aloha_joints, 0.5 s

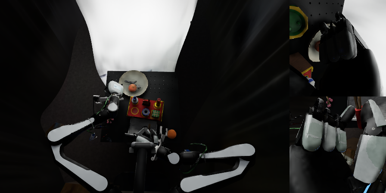R joints -32 -52 7 -113 -26 -30, 265 -16 148, 45 -3 -89, -13 -99 -4, 13, tips 41 90 66, 43 55 74, 23 76 1, 39 72 -12, 53 71 -25. L joints 22 -63 58 82 46 -4, 493 219 72, -1 -3 -100, 99 -14 0, 86, tips 29 -129 78, 32 -18 89, 15 -76 10, 30 -76 -4, 44 -76 -15. Camera 64 6 1184, 37 0 -93, 3 -100 1
[0.389, -1.102, 1.013, 1.433, 0.803, -0.078, 0.92, 0.029, -0.129, 0.078, 0.032, -0.018, 0.089, 0.015, -0.076, 0.010, 0.030, -0.076, -0.004, 0.044, -0.076, -0.015, -0.566, -0.903, 0.123, -1.970, -0.454, -0.518, 0.13, 0.041, 0.090, 0.066, 0.043, 0.055, 0.074, 0.023, 0.076, 0.001, 0.039, 0.072, -0.012, 0.053, 0.071, -0.025]

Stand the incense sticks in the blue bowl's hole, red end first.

[0.381, -1.101, 1.012, 1.428, 0.798, -0.072, 0.97, 0.029, -0.129, 0.078, 0.033, -0.019, 0.089, 0.015, -0.076, 0.010, 0.030, -0.076, -0.004, 0.044, -0.076, -0.015, -0.715, -1.479, 0.473, -2.174, -1.103, -0.935, 0.00, 0.041, 0.090, 0.066, 0.043, 0.055, 0.074, 0.023, 0.076, 0.001, 0.039, 0.072, -0.012, 0.053, 0.071, -0.025]
